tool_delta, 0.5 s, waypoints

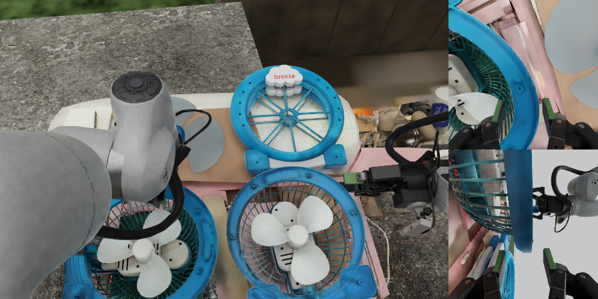R 255 746 363, -100 2 -3, -2 -99 -13, 49. L -122 757 355, -1 100 1, 34 -1 94, 50. Camera 892, 0 86 51, 100 0 0

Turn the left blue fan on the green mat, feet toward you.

R500500500500500500501 L497506516500498500450
